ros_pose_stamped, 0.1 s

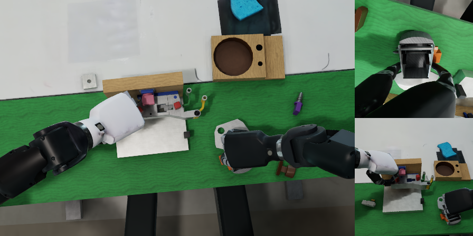R 376 -127 34, 27 5 -96, -27 96 -2, 53, tips 6 87 175, 8 157 188, -6 94 121, -25 98 124, -43 98 120. L 421 123 168, -12 10 -99, 45 -88 -14, 0, tips 4 124 160, 5 151 165, 14 113 108, 34 116 106, 51 119 104. Camera 306 23 1218, 13 -1 -99, -5 -100 0
right_pose: {position: {x: 0.3757, y: -0.1271, z: 0.0340}, orientation: {x: -0.139, y: 0.981, z: 0.008, w: 0.138}}
right_gripper: {position: 0.0529}
right_thumb: {thumb_x: 0.0063, thumb_y: 0.0873, thumb_z: 0.1747}
right_index: {index_x: 0.0078, index_y: 0.1573, index_z: 0.1878}
right_middle: {middle_x: -0.0064, middle_y: 0.0943, middle_z: 0.1206}
right_ring: {ring_x: -0.0246, ring_y: 0.0977, ring_z: 0.1237}
right_little: {little_x: -0.0429, little_y: 0.0984, little_z: 0.1200}
left_pose: {position: {x: 0.4213, y: 0.1228, z: 0.1685}, orientation: {x: -0.970, y: -0.233, z: 0.044, w: 0.063}}
left_gripper: {position: 0.0000}
left_thumb: {thumb_x: 0.0045, thumb_y: 0.1243, thumb_z: 0.1598}
left_index: {index_x: 0.0051, index_y: 0.1514, index_z: 0.1645}
left_middle: {middle_x: 0.0139, middle_y: 0.1127, middle_z: 0.1083}
left_ring: {ring_x: 0.0345, ring_y: 0.1157, ring_z: 0.1062}
left_little: {little_x: 0.0512, little_y: 0.1194, little_z: 0.1043}

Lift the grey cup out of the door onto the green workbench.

right_pose: {position: {x: 0.3777, y: -0.1251, z: 0.0337}, orientation: {x: -0.135, y: 0.981, z: 0.011, w: 0.139}}
right_gripper: {position: 0.0058}
right_thumb: {thumb_x: 0.0063, thumb_y: 0.0869, thumb_z: 0.1748}
right_index: {index_x: 0.0078, index_y: 0.1572, index_z: 0.1878}
right_little: {little_x: -0.0429, little_y: 0.0984, little_z: 0.1199}
left_pose: {position: {x: 0.4211, y: 0.1229, z: 0.1682}, orientation: {x: -0.970, y: -0.232, z: 0.044, w: 0.063}}
left_thumb: {thumb_x: 0.0045, thumb_y: 0.1239, thumb_z: 0.1600}
left_index: {index_x: 0.0051, index_y: 0.1510, index_z: 0.1644}
